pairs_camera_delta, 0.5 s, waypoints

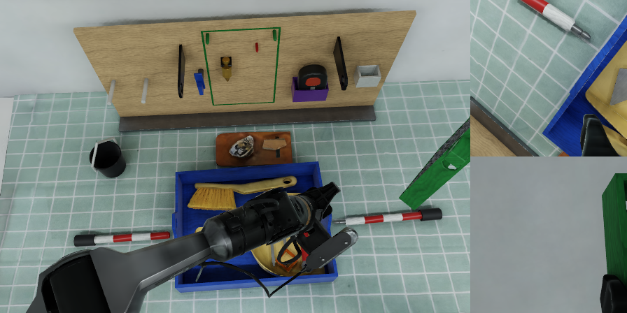R 371 -93 497, -21 -83 51, -13 54 83, 5. L 142 103 749, 40 9 91, -74 62 26, 34. Camera 858, -4 -45 -89

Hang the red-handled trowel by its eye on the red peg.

R: position x=-4 y=-2 z=-17 rotation rx=+2.1 ry=-1.2 rz=+0.5 grip=-5 | L: position x=-1 y=+62 z=+11 rotation rx=+11.9 ry=-17.6 rz=+30.4 grip=+1
